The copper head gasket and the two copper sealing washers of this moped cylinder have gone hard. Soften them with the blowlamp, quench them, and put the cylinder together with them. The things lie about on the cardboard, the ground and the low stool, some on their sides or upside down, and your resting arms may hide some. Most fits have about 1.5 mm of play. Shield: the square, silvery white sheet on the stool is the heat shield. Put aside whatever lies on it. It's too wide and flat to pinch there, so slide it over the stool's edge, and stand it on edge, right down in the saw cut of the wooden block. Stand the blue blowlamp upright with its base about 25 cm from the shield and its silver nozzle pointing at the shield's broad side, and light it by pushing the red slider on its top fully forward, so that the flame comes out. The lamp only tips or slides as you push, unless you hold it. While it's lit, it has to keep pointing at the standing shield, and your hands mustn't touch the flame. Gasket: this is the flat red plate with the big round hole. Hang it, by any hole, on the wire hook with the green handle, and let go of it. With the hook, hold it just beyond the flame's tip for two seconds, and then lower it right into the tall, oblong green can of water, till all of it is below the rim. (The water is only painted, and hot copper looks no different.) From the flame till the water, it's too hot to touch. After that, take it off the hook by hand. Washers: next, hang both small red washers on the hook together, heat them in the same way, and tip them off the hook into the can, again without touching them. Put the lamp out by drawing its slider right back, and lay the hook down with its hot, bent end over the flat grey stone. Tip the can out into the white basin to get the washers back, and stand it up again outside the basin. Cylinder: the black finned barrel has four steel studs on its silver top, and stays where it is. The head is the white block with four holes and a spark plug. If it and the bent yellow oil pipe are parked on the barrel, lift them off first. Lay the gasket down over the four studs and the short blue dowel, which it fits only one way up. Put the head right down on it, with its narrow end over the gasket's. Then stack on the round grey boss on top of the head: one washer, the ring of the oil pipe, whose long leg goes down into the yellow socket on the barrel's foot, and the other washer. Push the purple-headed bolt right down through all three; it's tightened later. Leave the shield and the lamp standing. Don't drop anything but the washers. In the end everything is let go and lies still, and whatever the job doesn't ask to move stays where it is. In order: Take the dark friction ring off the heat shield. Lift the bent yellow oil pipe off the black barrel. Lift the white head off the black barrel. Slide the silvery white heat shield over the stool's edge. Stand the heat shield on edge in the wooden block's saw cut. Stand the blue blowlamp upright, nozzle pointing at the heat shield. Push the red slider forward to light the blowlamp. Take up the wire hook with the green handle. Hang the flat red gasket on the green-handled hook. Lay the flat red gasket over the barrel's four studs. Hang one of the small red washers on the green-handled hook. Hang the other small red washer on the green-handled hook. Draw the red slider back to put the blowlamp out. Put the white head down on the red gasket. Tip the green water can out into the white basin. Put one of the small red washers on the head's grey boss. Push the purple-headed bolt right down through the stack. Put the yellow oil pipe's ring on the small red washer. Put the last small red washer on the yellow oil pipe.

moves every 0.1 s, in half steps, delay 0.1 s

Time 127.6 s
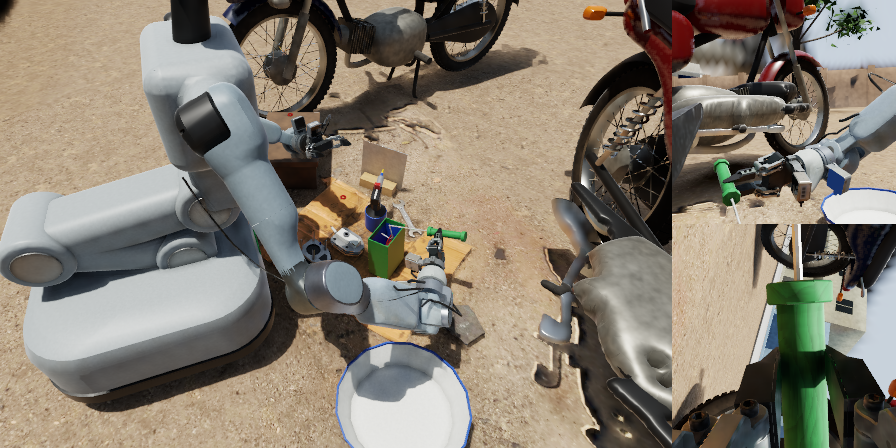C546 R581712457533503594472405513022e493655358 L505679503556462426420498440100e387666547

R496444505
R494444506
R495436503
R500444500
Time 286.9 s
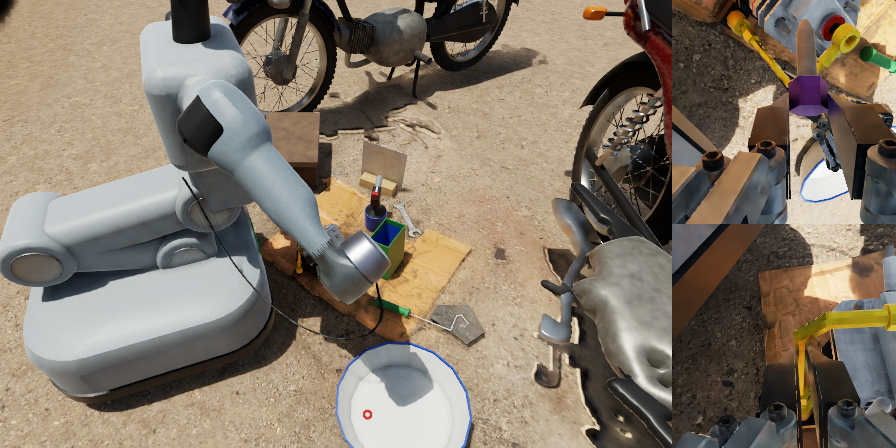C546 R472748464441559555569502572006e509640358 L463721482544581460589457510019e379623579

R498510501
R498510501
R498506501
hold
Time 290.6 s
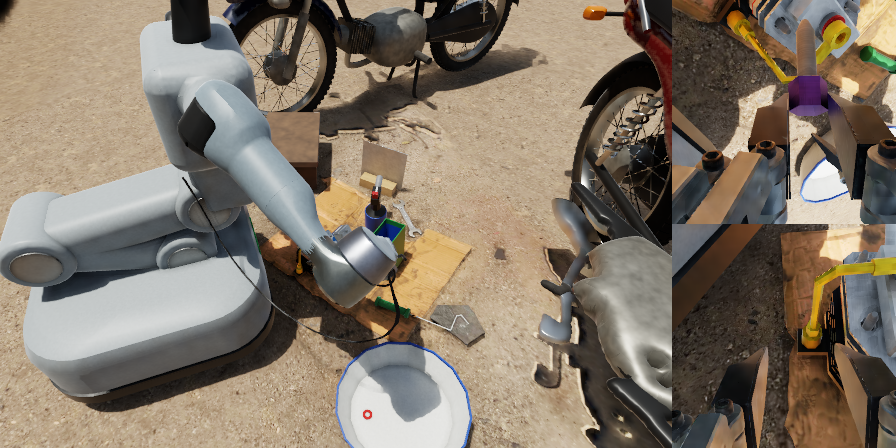C546 R484738445444569546562498579036e507626347 L463721482544581460589457510019e379623579

R523484440493486483500e476470463
R525486443496488483500
R525492440496488483500
R525496440496488486500
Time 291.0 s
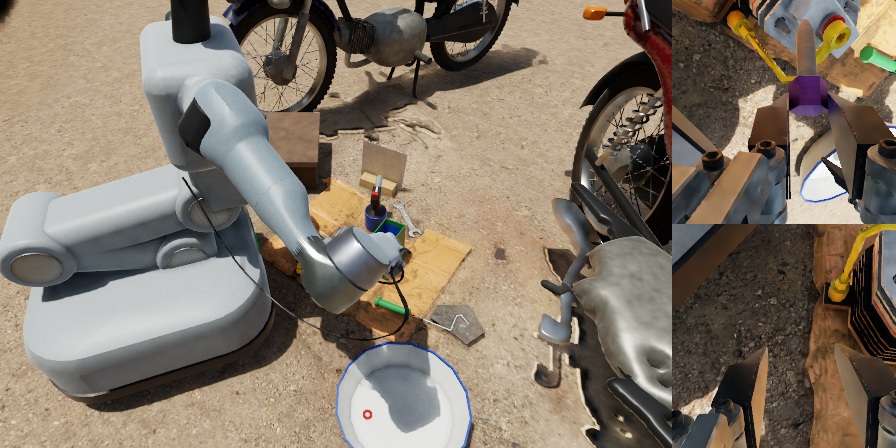C546 R489737431449577537553494585036e503619340 L463721482544581460589457510019e379623579

R523498440497488488500
R524500439496490486500
R525502436496490486500
R523502440497488488500
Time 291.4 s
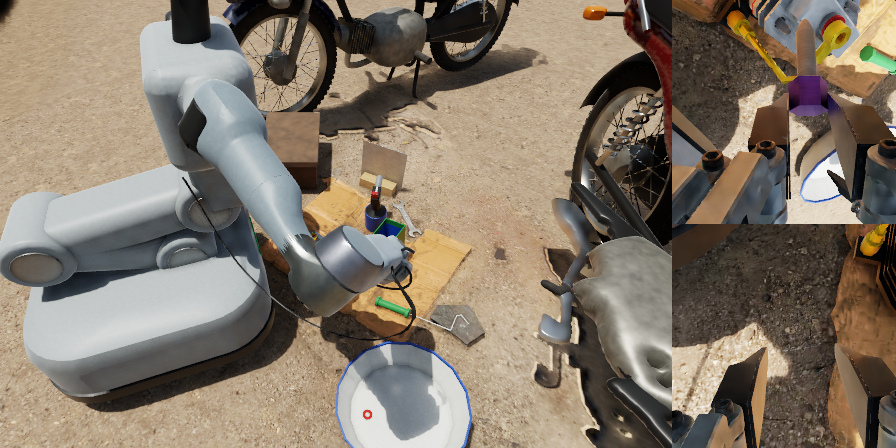C546 R495737418454583530544492589036e499614336 L463721482544581460589457510019e379623579

R523502437496488486500
R523504437496490486500e471484478
R522504438494490487500e471486478
R523504440495490489500
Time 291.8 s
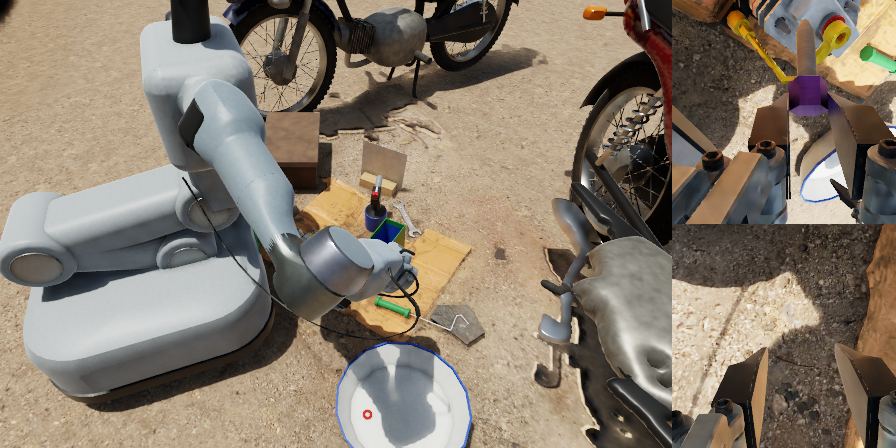C546 R500739404460589523536492593036e495610332 L463721482544581460589457510019e379623579

R523504440497490488500
R525508436496490486500
R524508434496490486500
R523508437496490486500
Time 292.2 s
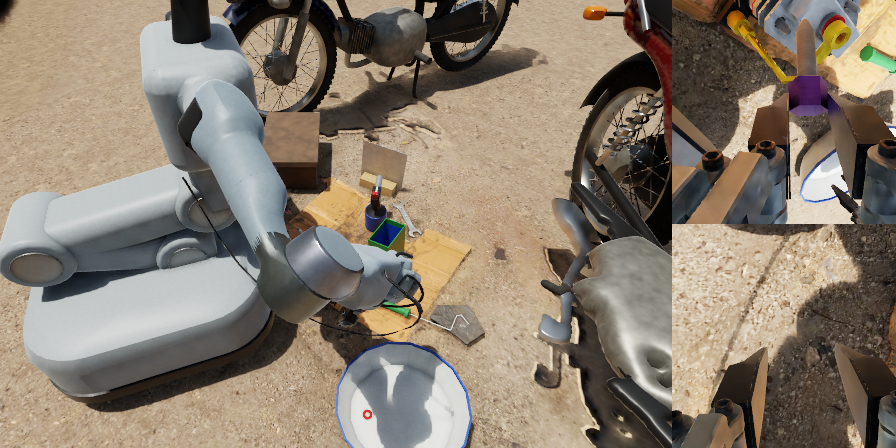C546 R505740392468593518527491596036e491606329 L463721482544581460589457510019e379623579

R521510434494490487500
R519510435495490489500
R519512435495490489500
R520514432494490487500
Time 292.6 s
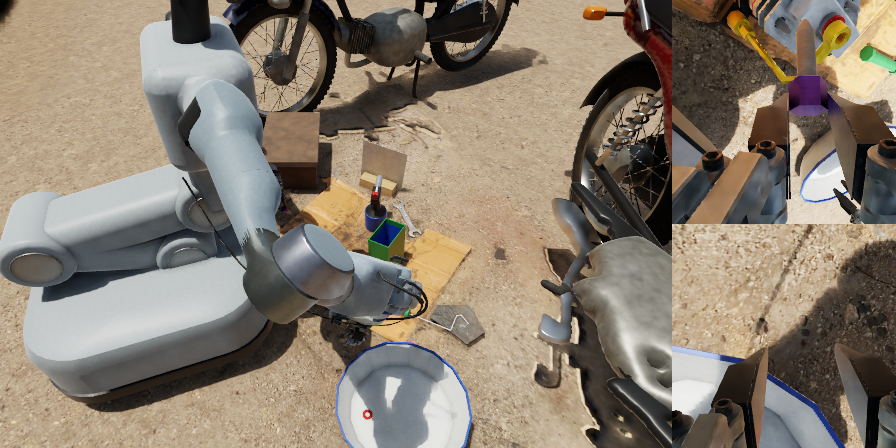C546 R510743379476596512518492598036e487603326 L463721482544581460589457510019e379623579

R518514433494490487500
R518516433494488487500
R519518435494488487500
R519522435493490486500
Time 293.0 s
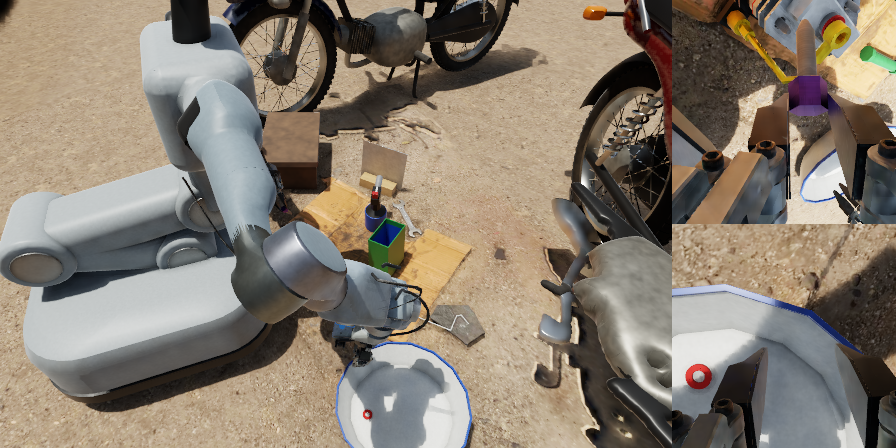C546 R515746366485599506507495600036e485601325 L463721482544581460589457510019e379623579

R519526435495488484500
R507516460497494492500
R505514463496496493500
R512518463495492489500
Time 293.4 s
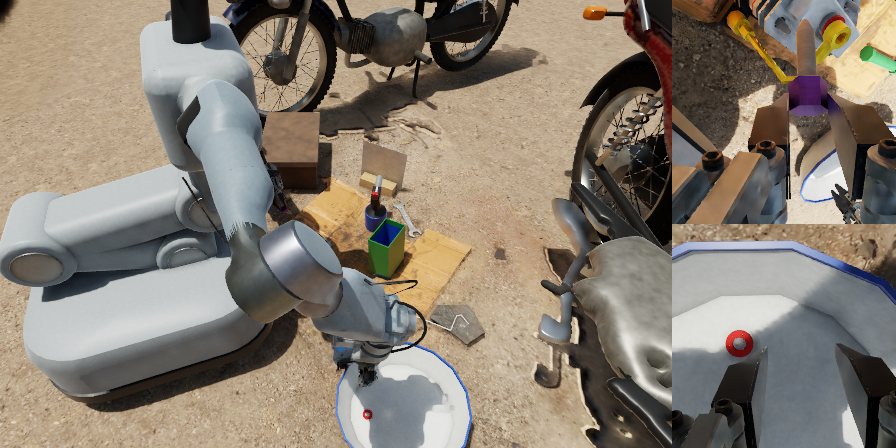C546 R519750357494600503500497600036e484600325 L463721482544581460589457510019e379623579

R507520460495492492500
R501510476497496495500
R504508481497496495500
R505510482498496494500
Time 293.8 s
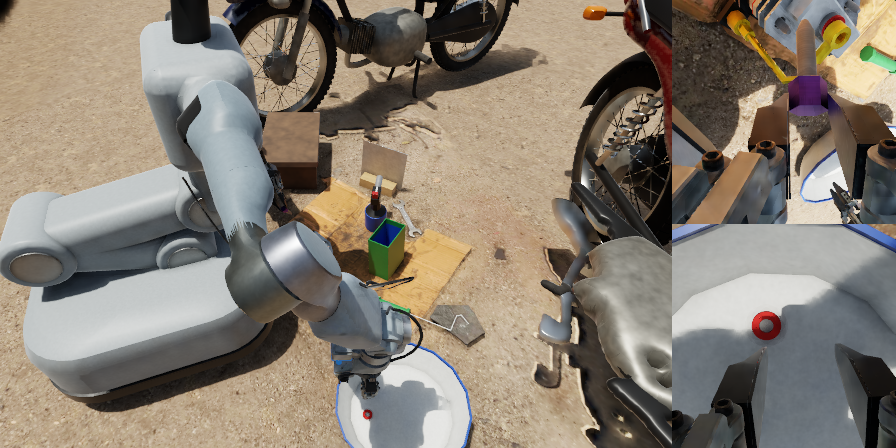C546 R521753351499600500495500600036e484600325 L463721482544581460589457510019e379623579

R501512480499496496500
R501510483498496497500
R502508484
R502508489498498497500
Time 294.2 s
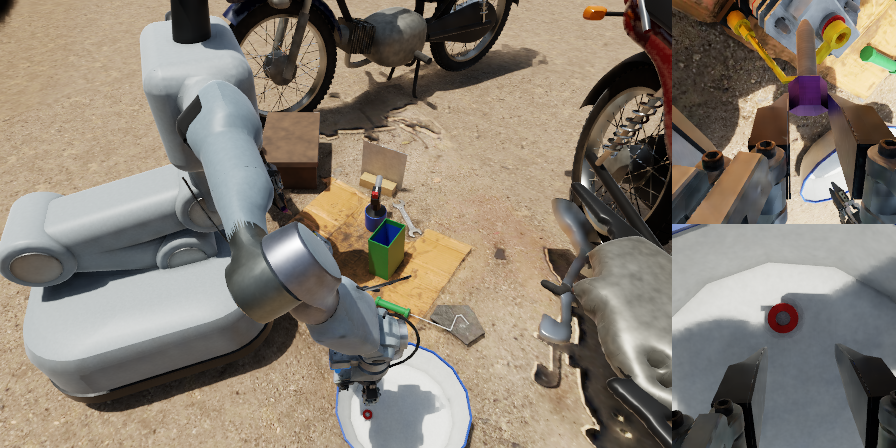C546 R522754348502600499493501600036e484600325 L463721482544581460589457510019e379623579

R503508486498496497500
R500508488498496497500
R502506492
R498502497
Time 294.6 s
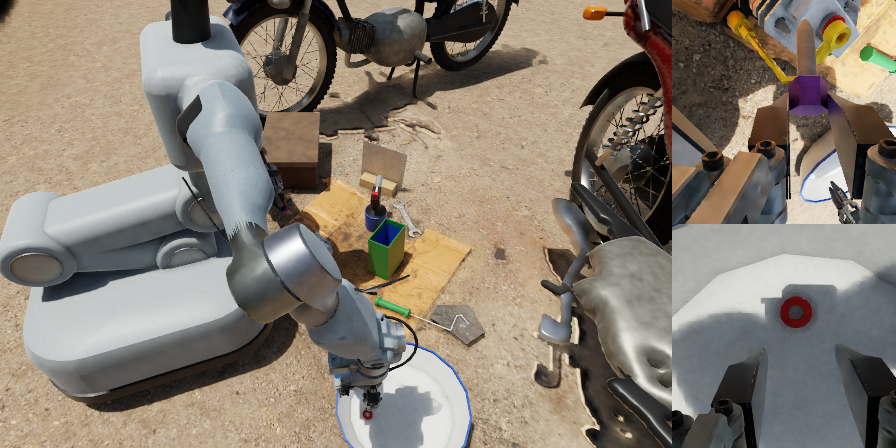C546 R523756346505600498491503600036e484601325 L463721482544581460589457510019e379623579

hold
hold
R498514501
R498528501
R498536501501500502500
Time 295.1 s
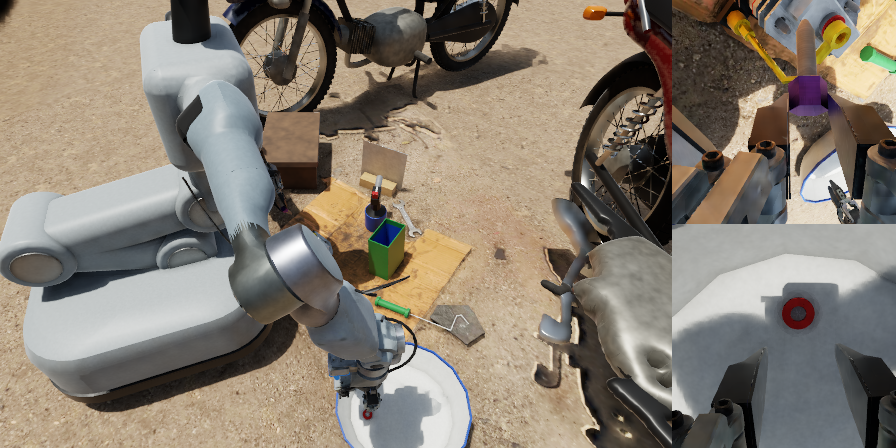C546 R523758346505600498491503600036e485602325 L463721482544581460589457510019e379623579

R499536498
R501536497
R498534497
R498528497
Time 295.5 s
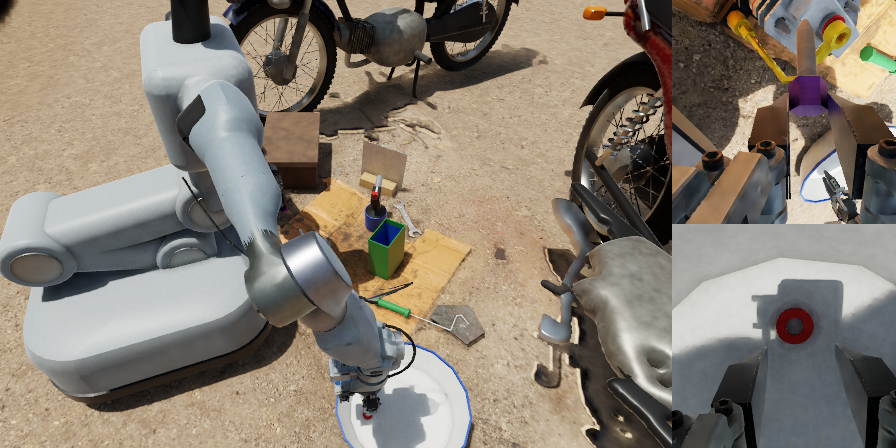C546 R523765346505600498491502600036e488607328 L463721482544581460589457510019e379623579

R498522497
R499518498
R499516498
R499514498
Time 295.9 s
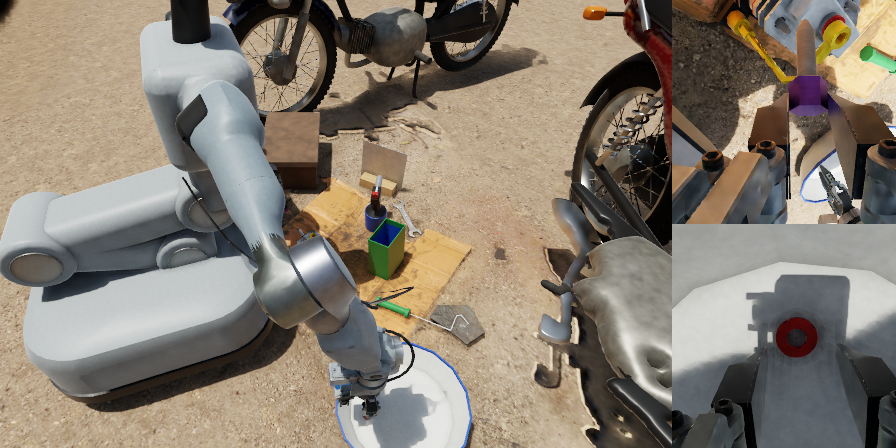C546 R523769346505600498491502600036e490611329 L463721482544581460589457510019e379623579

R499514498
R499514498
R499510498
R497504499
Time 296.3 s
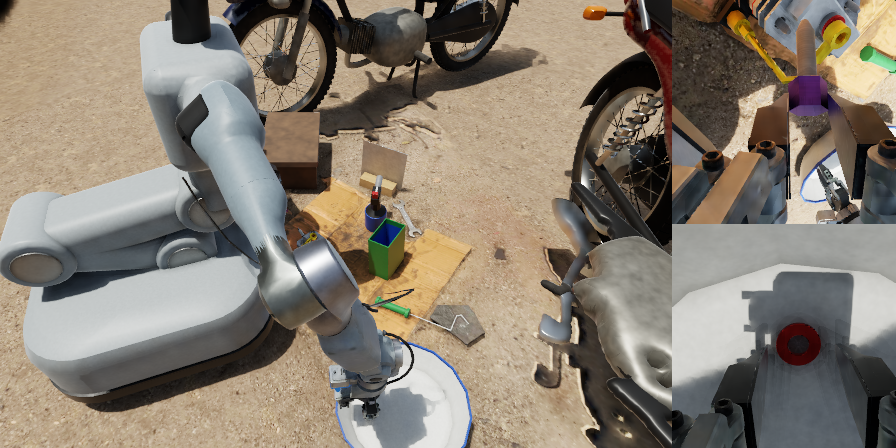C546 R523772346505600498491502600036e491612330 L463721482544581460589457510019e379623579

hold
hold
R500506500499500503500
R500512500
R500510500
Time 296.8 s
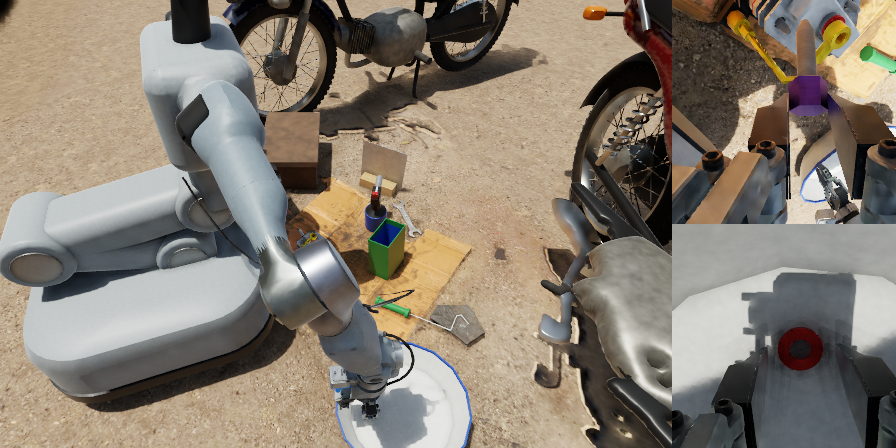C546 R523773346504600498491502600036e491613330 L463721482544581460589457510019e379623579

R499506498
R499506498
R500506500
R500506500
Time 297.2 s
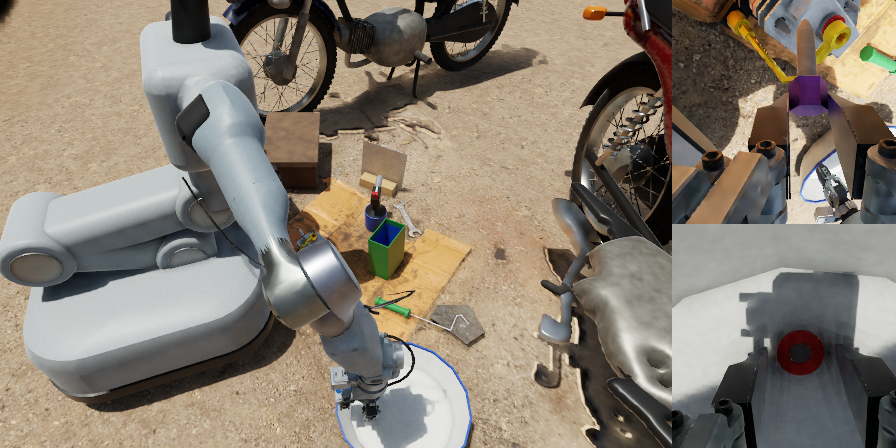C546 R523774346503600498491502600036e492614331 L463721482544581460589457510019e379623579

R500506500
R500500500
R500500500
R500498500
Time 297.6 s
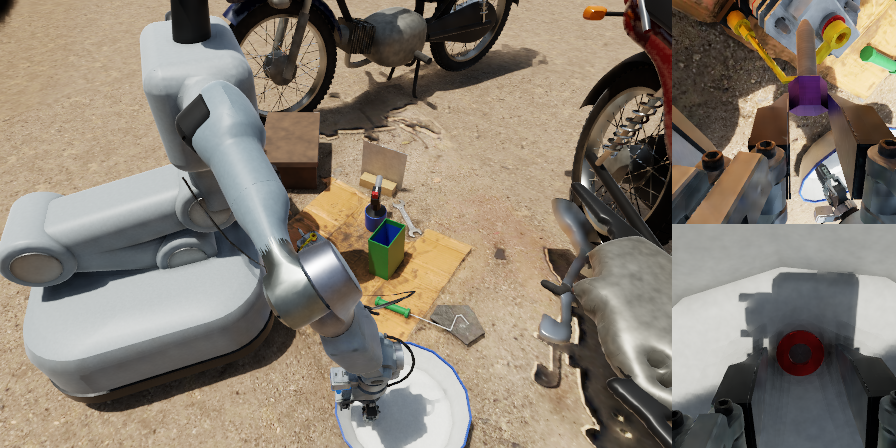C546 R523774346503600498491502600036e492615331 L463721482544581460589457510019e379623579

R500496500
R500496500
hold
hold
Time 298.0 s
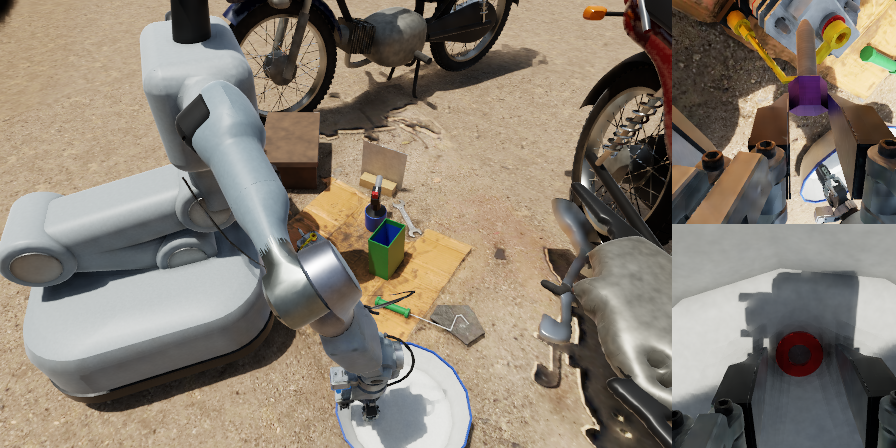C546 R523774346503600498491502600036e492614331 L463721482544581460589457510019e379623579

R500500500
R500500500500500500464
R501500502500500500464
R501500502500500500475
R501500502500500500477
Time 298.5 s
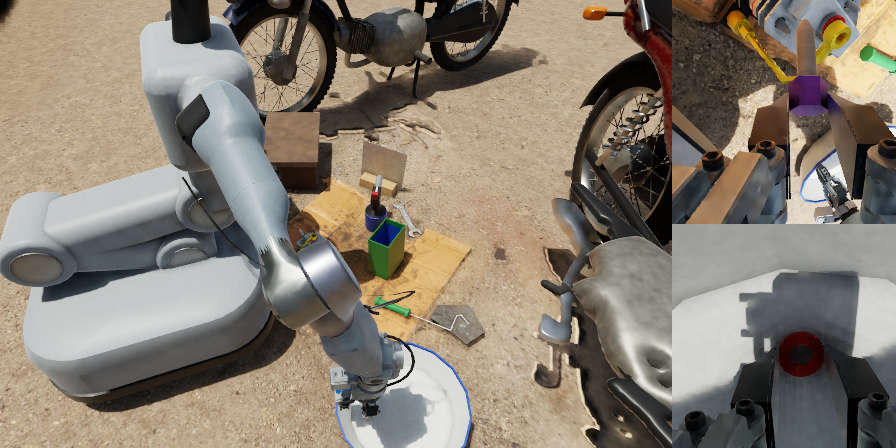C546 R523774346503600498491503600024e491613330 L463721482544581460589457510019e379623579

R501500502500500500477
R501500502500500500477
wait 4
R499466503
R499434503
R499412520502498499490
R495406547
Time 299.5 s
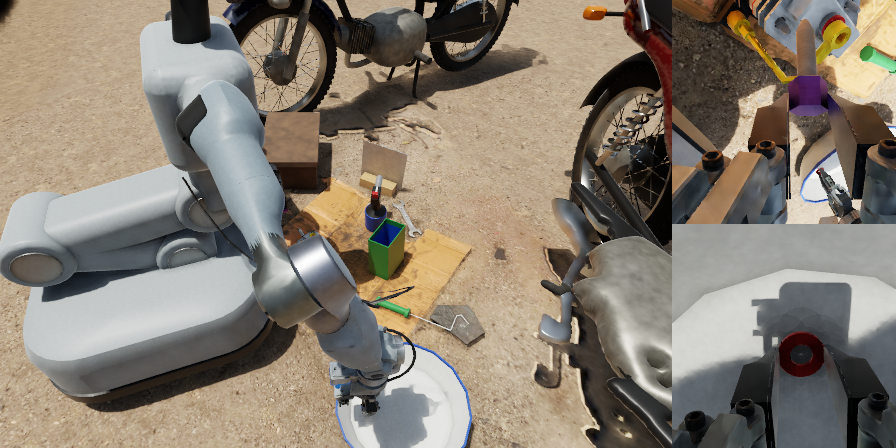C546 R522763346503600497490504599024e488607328 L463721482544581460589457510019e379623579

R491424563504496499490
R490446569504494499490
R486458566
R487462564503496501490
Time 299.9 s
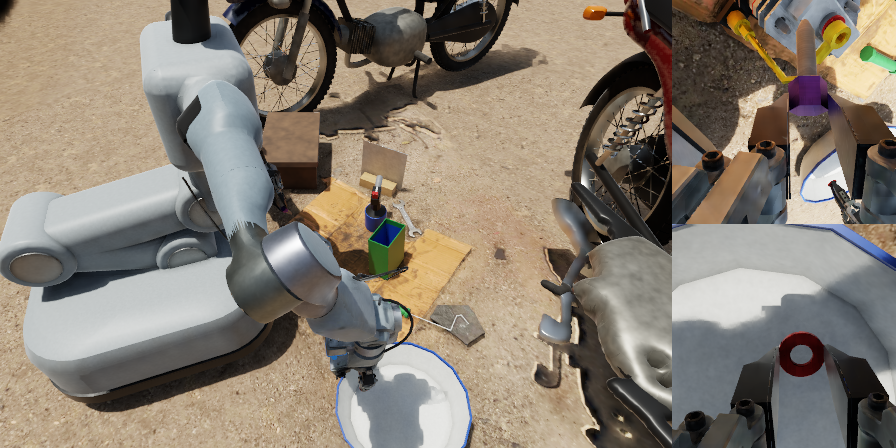C546 R519751358502600498488502599024e484600325 L463721482544581460589457510019e379623579

R487466564
R488466563503496501490
R488470565
R488472565500496500490
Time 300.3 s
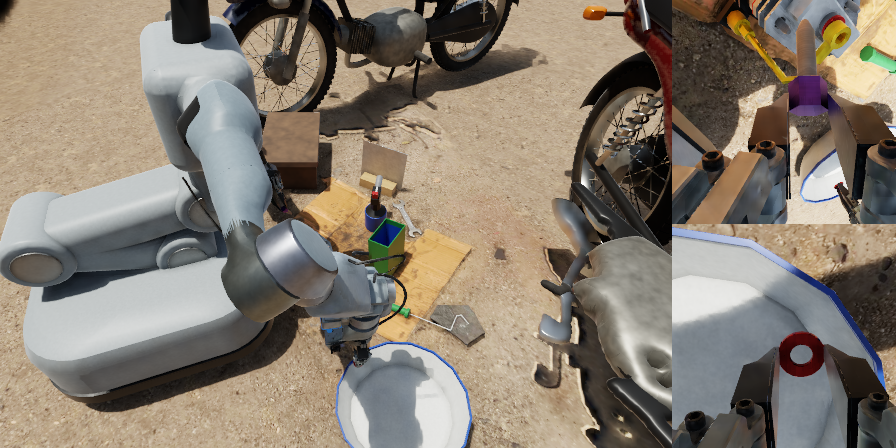C546 R516744370501600499485501599024e483599324 L463721482544581460589457510019e379623579

R487476568502494499490
R488476573
R486476569503498501490
R487478571503496501490
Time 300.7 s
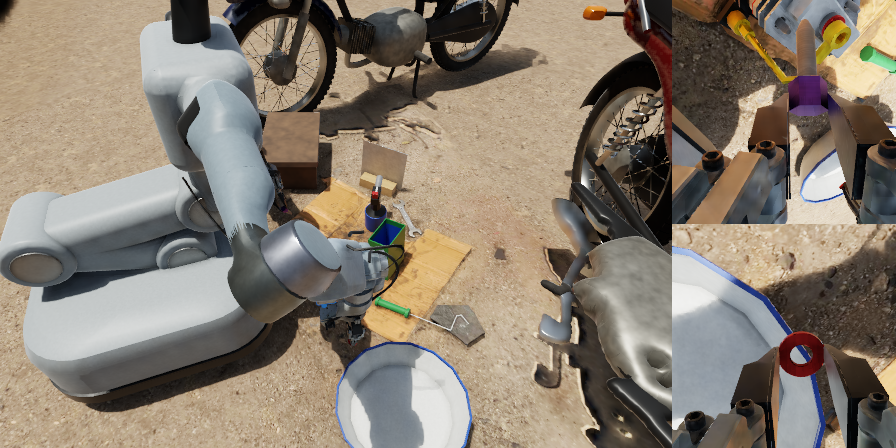C546 R512740383501600499483501599024e485601325 L463721482544581460589457510019e379623579

R488478570
R487478571502496499490
R487478571e512534511
R487480571503496501490e512538511
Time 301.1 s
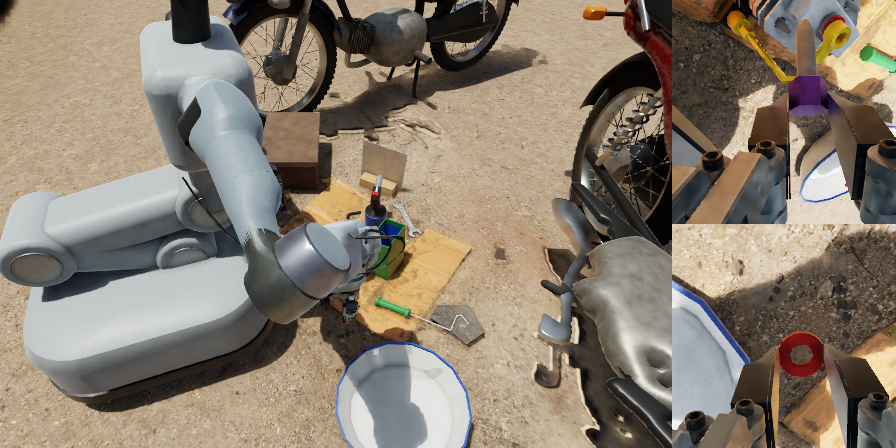C546 R509735396501600499480501598024e489606328 L463721482544581460589457510019e379623579

R483482569
R483482569503496501490
R484482568
R486482569503496501490
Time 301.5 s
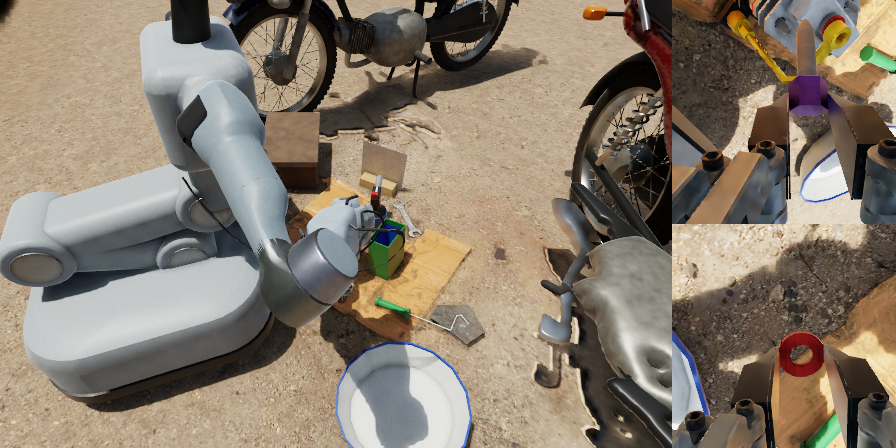C546 R505732410500600500478500598024e493614332 L463721482544581460589457510019e379623579

R487482568
R487482568
R487482568502496499490
R486482569
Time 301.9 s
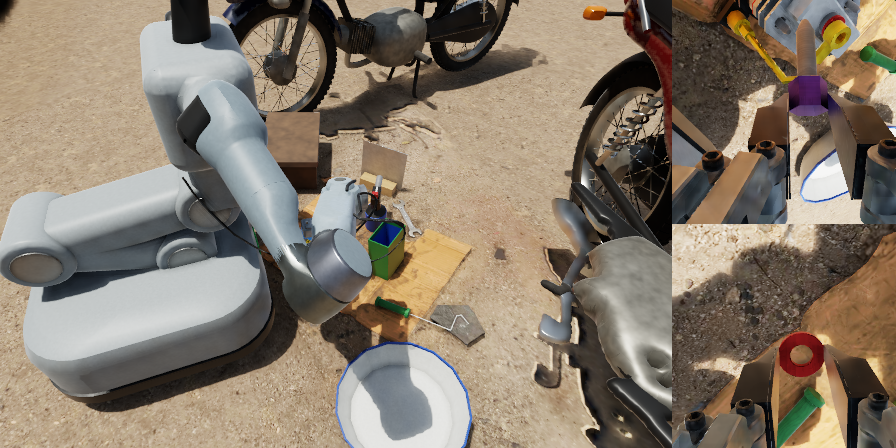C546 R502729423499600500476500597024e500622339 L463721482544581460589457510019e379623579

R486482569503498501490
R486484569503496501490
R489484567
R487486568500498500490
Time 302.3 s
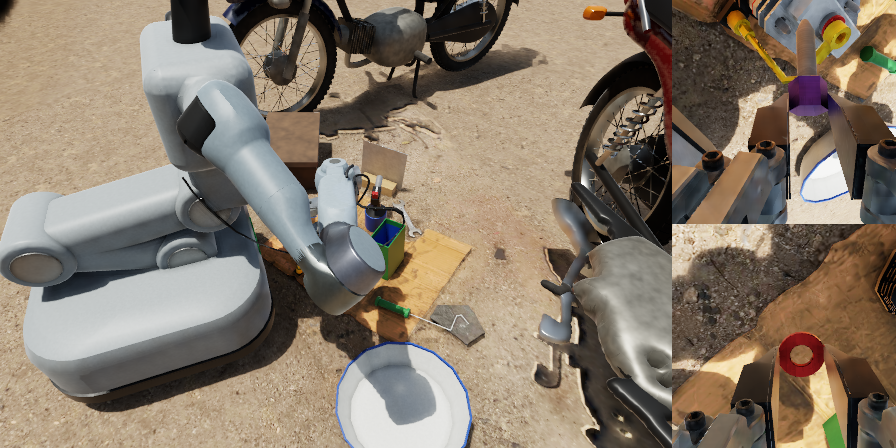C546 R498725437498600501473499596024e506630348 L463721482544581460589457510019e379623579

R487486568500498500490
R489486567503498501490
R489490567503498501490e544508567
R489494567502498499490e551500574
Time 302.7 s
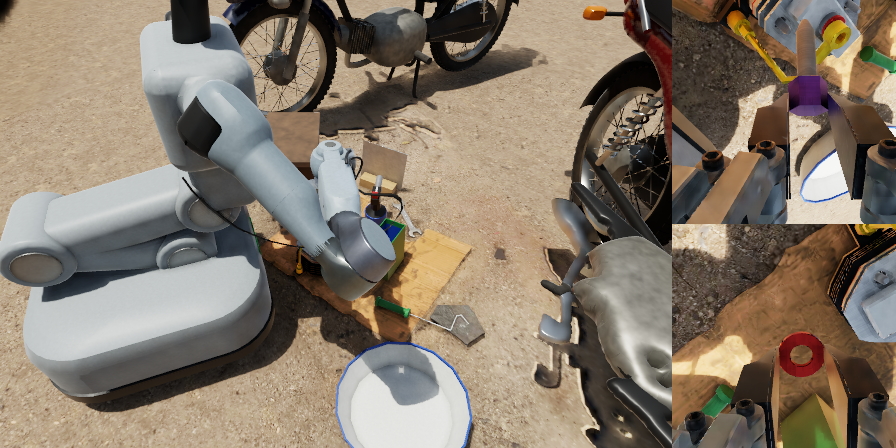C546 R494722451497600502472497596024e513637361 L463721482544581460589457510019e379623579

R489498564500494500490
R488502563
R489508564500496500490
R485510565e536492581
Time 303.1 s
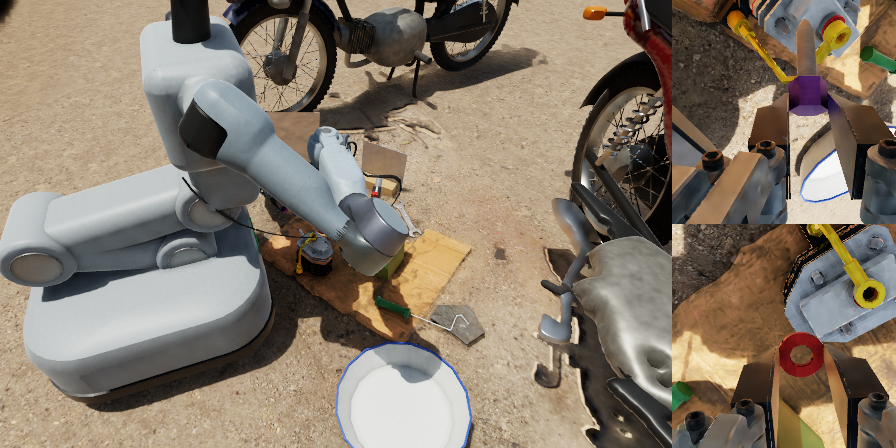C546 R491722465497600503467496594024e520638375 L463721482544581460589457510019e379623579

R492508536e539470556
R502518525499498498490
R499528527
R492528532500498500490e517488548
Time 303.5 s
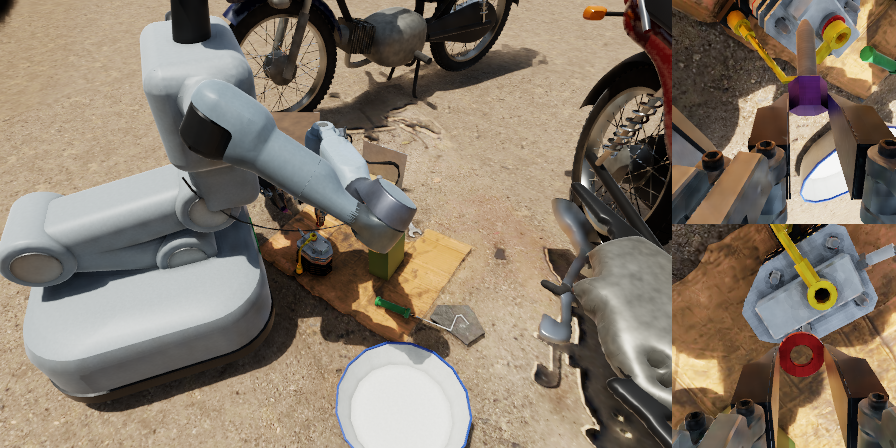C546 R489725473497600503466496594024e525636386 L463721482544581460589457510019e379623579

R495518515e523472535
R507518503
R504522499
R500524500e511486517
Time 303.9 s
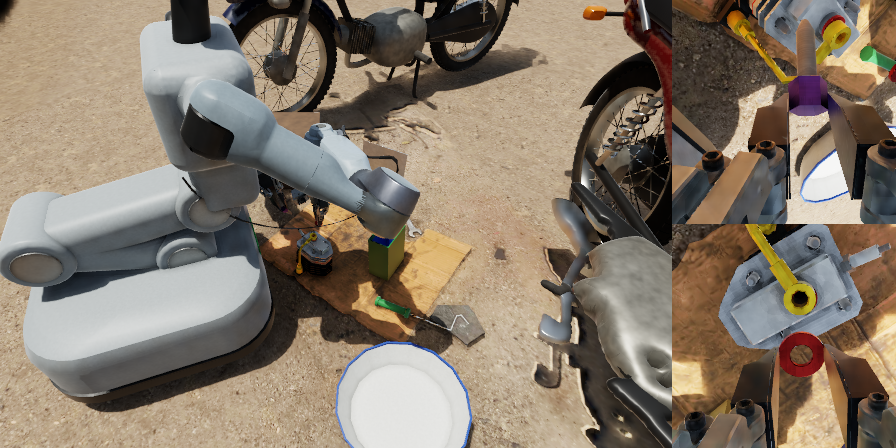C546 R489728475497600503465496594024e527634392 L463721482544581460589457510019e379623579

R498522501e513480520
R504518499
R503516501
R501516502
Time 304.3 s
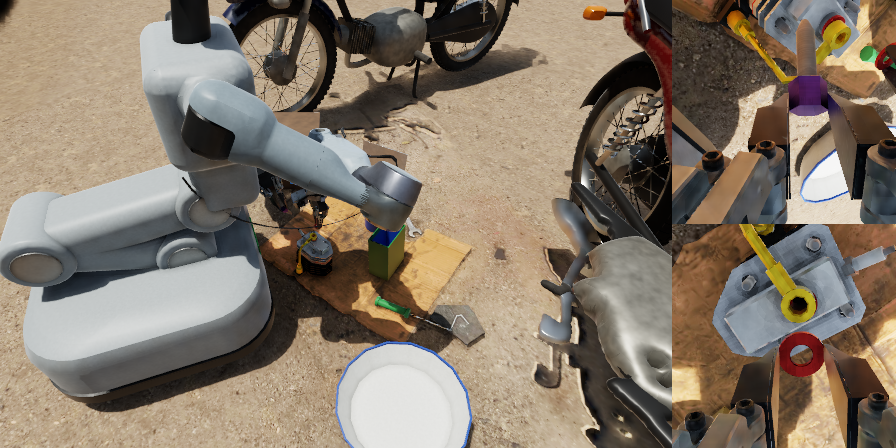C546 R488732476497600503465496594024e529632395 L463721482544581460589457510019e379623579

R500518500e507488514
R499512498e509486513
R506504498
R504502499
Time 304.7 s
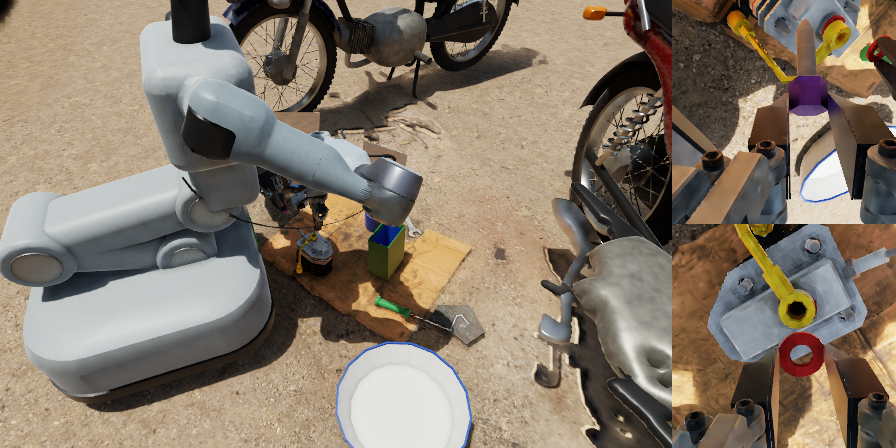C546 R488734476496600503465496594024e529631396 L463721482544581460589457510019e379623579

R502504499
R502504499
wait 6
R496504498
R492508498
R491508497
R491508497498498501490e505492511
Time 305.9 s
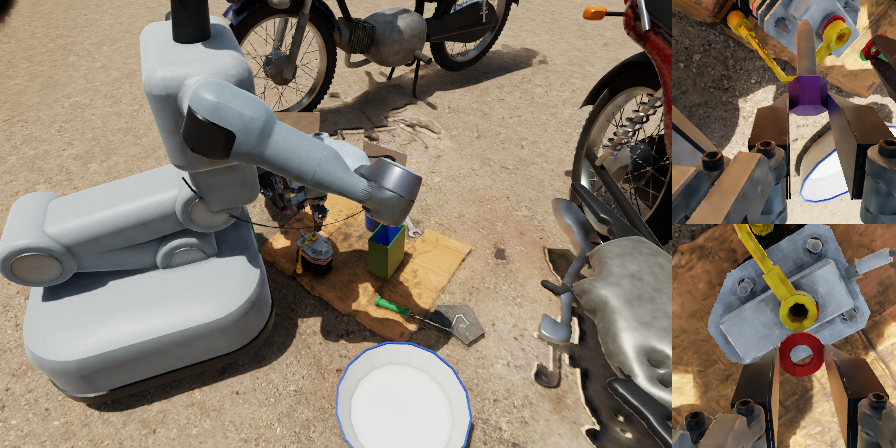C546 R487735476497600503466496594024e529631397 L463721482544581460589457510019e379623579

R491510497e507490514
R496506498
R495506496
R493508497
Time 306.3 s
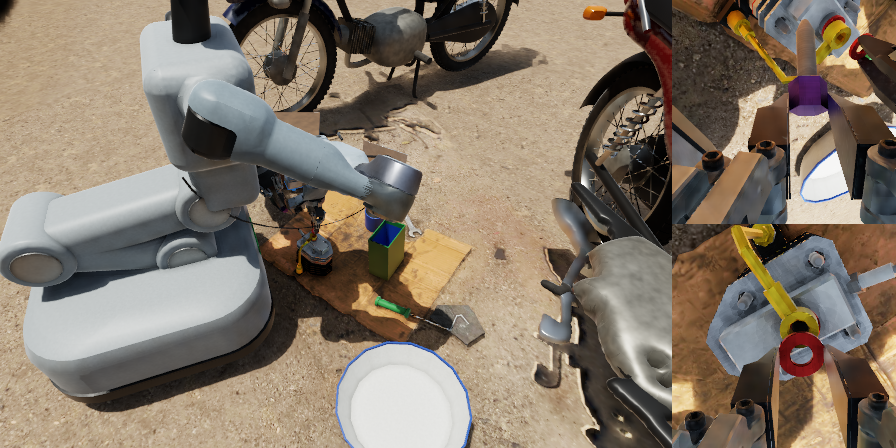C546 R485737475497600502465497594024e529631399 L463721482544581460589457510019e379623579

R492508498
R493510497
R494512499e503496512
R496512498e503494512
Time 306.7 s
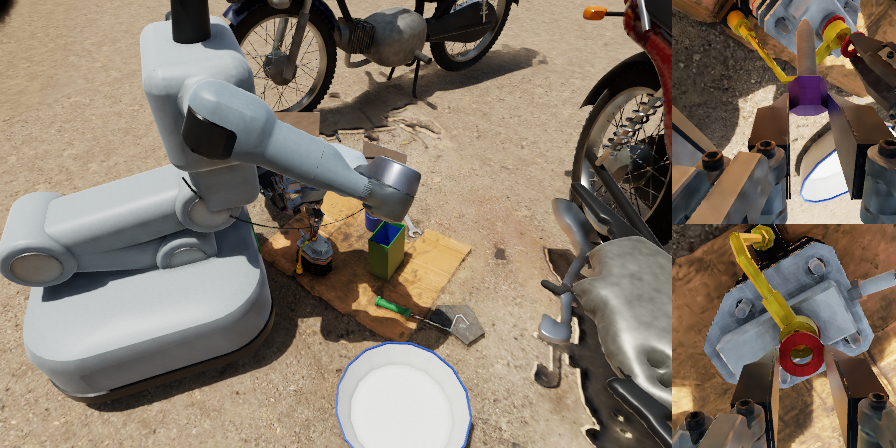C546 R483739475496600502465496594024e529632399 L463721482544581460589457510019e379623579

R502508499
R503508501
R501504502
hold
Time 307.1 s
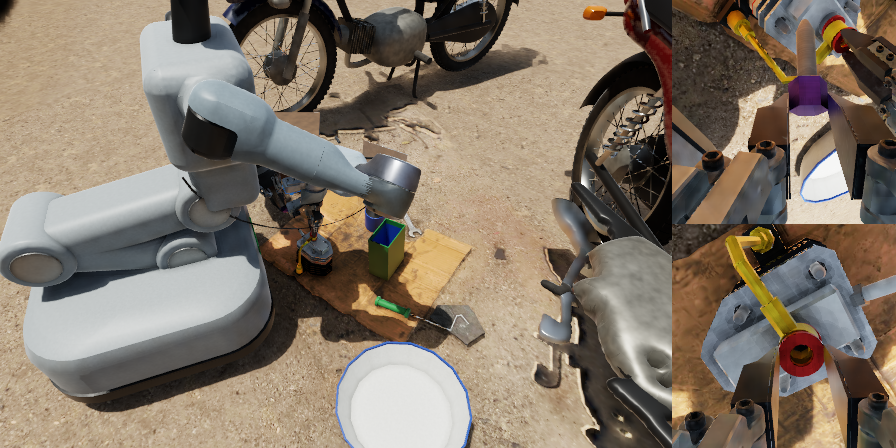C546 R484740475496600502465497594024e530631401 L463721482544581460589457510019e379623579

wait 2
R500500500498500501514
R500500500498500501512
R500500500500500500510
hold
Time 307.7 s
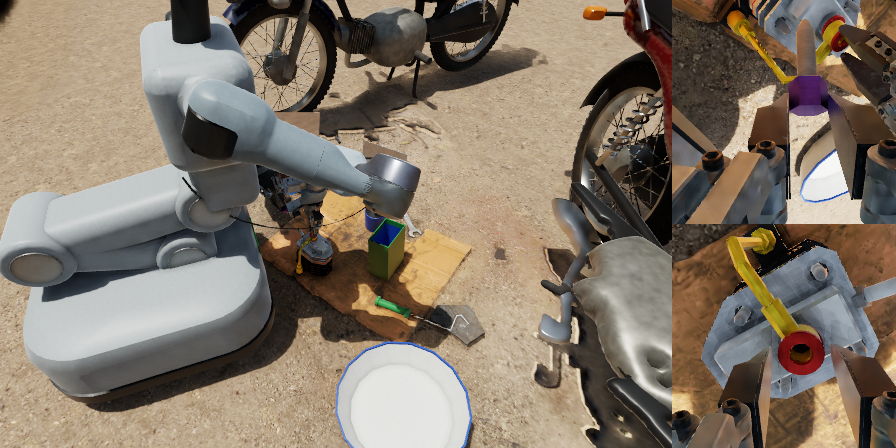C546 R484741475496600501465497594034e530631401 L463721482544581460589457510019e379623579

hold
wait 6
R503470498 L516500495490498511490
R507440496501500502500 L529500490482494519490
R508446502 L540496500488494510490
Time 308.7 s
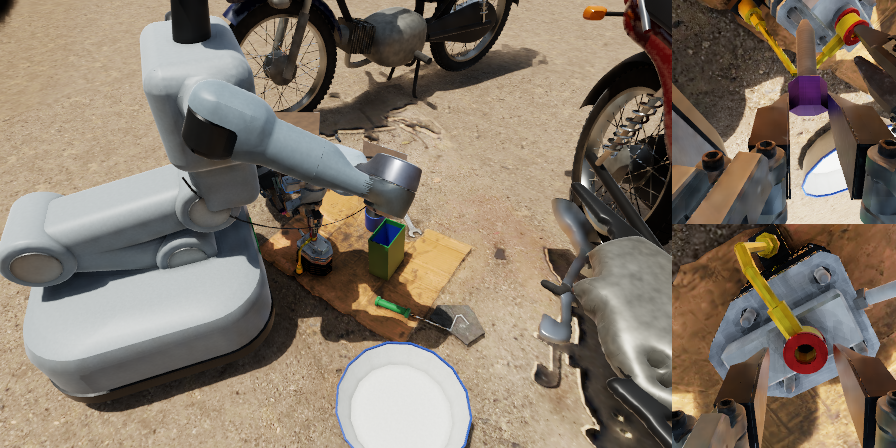C546 R484734474495600502466497594035e530628395 L466721481537581455593466516018e380627578

R518456488515500505500 L536498500487494513490
R527454468524500508500 L538498492480492520490e475562459
R525466469517500503500 L537498502488494510490e465558454
R521478470522498507500 L535502503485492514490
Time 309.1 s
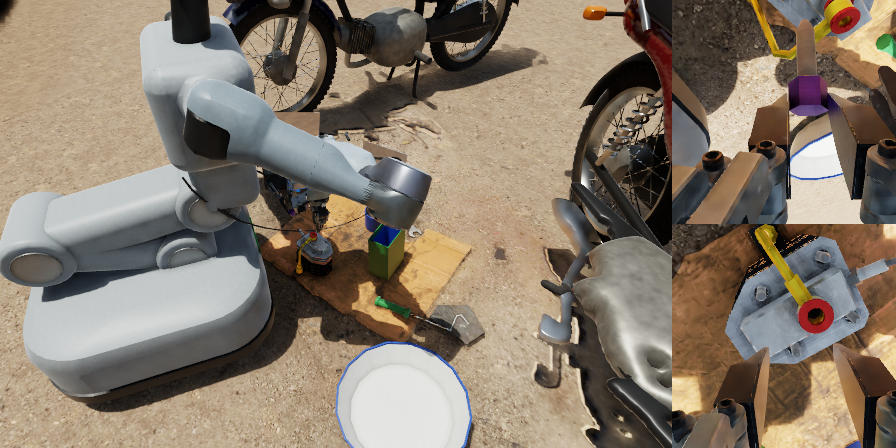C546 R488727469492599513466485593035e529622381 L471721479531579448595477522018e378636572

R527484461532498512500 L534502494479492523490
R524494460516502506500 L534500501487492513490e472578420
R517494467513502506500 L529502505489492512490e490560437
R519488474523498509500 L527504497485492517490
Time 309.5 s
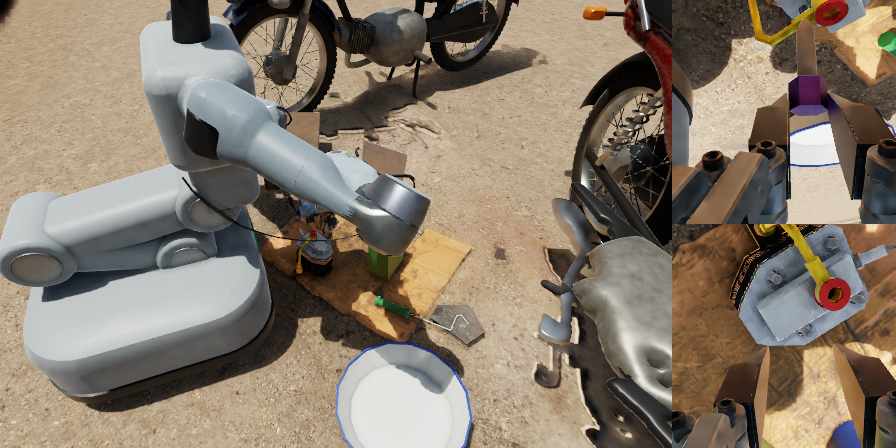C546 R492724465486594530466466588035e523616362 L476721477522576439596493526018e374650559

R526494459517502508500 L533504500485492514490
R515498476508502505500 L521504503493494507490e503542450
R512500482508500505500 L514510503496496505490e495532453
R513498484512498504500 L507516500496498505490
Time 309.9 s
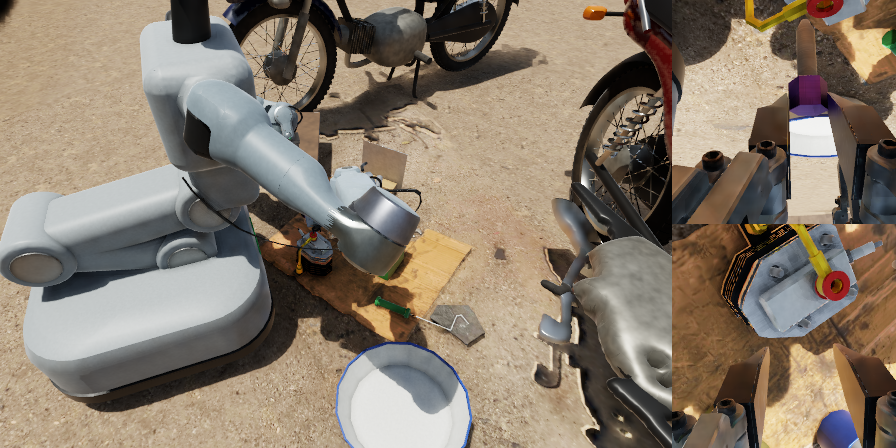C546 R495723460481590540468456584035e516612351 L480722477519573435595502530018e375659549

R517500479509502503500 L507520503497498502490
R510500482507502503500 L506516501497498502490e497526454
R508502483505500504500 L504514499496498505490e498532442
R506502484505500504500 L504512499496498505490
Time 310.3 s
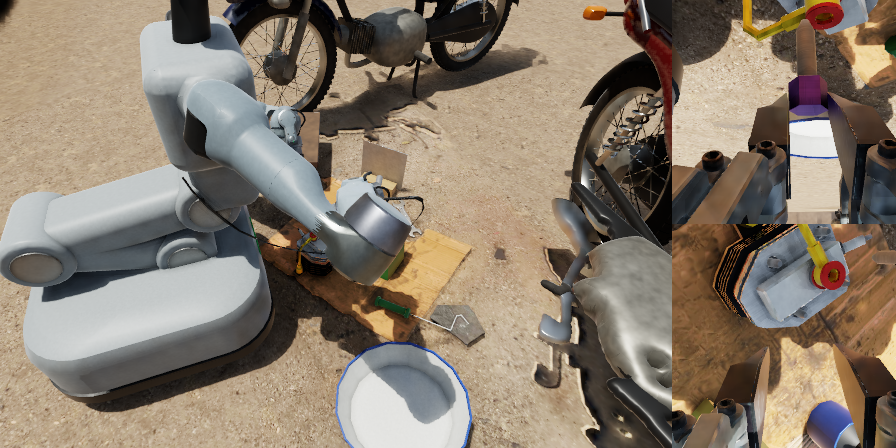C546 R498722457479586546470449581035e512610345 L481725476518572433595505531018e375663542

R511502483507500503500e480500480 L505514504
R507502486505500504500 L506512501498498501490e503520460
R507502493 L503506501e498518461
R503500498
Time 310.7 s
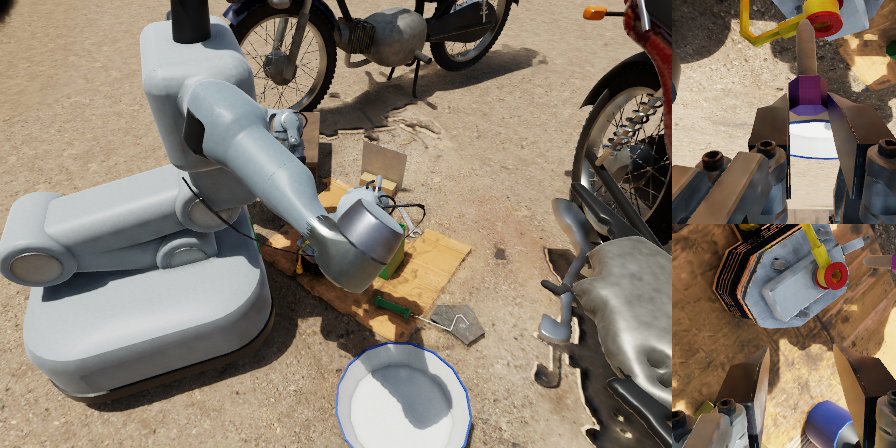C546 R499722455478584549471446579035e510610343 L482727476518571432594506532018e375667536

hold
hold
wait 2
L504502495
L509504492
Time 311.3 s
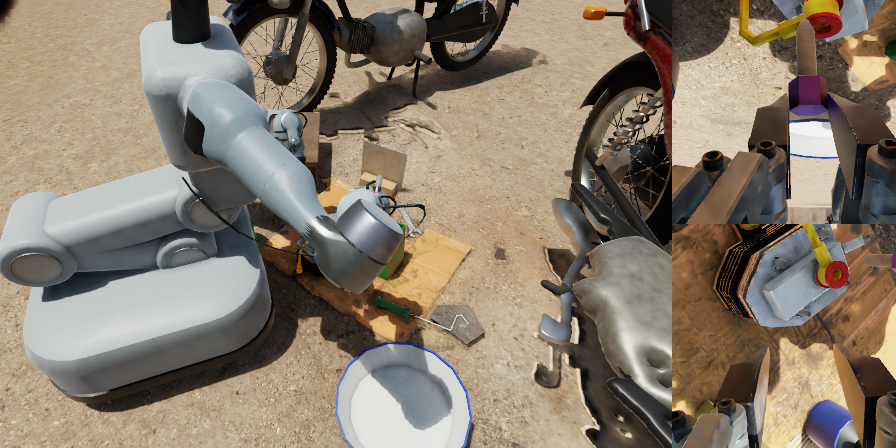C546 R499722455478584549471446579035e509610343 L482727477518572432594507532018e375668534

L509502492
L510502493e512516475
L512504492498500501490e513518472
L513502491
